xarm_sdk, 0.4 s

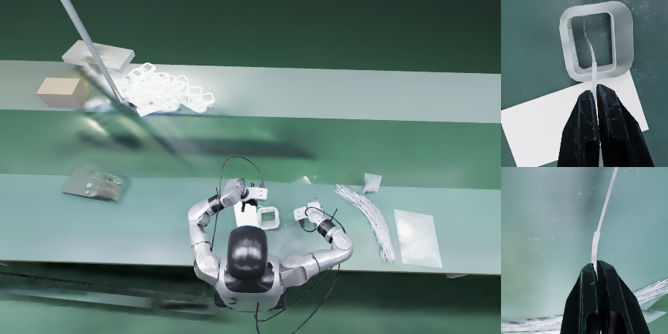R 280 -296 68, 15 -31 -94, 98 14 11, 0. L 298 -19 133, -4 -48 -87, -100 10 0, 0. Camera -150 6 1191, 51 0 -86, 3 -100 1
right.set_servo_cartesian([279.9, -295.8, 67.9, 173.2, 18.8, 95.8])
right.set_gripper_position(2)
left.set_servo_cartesian([298.2, -19.2, 133.1, -179.8, -29.1, -95.8])
left.set_gripper_position(2)

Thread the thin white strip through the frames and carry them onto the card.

right.set_servo_cartesian([282.4, -274.1, 89.5, 169.4, 15.1, 94.2])
right.set_gripper_position(0)
left.set_servo_cartesian([294.4, -4.0, 149.8, -179.9, -30.5, -94.0])
left.set_gripper_position(0)
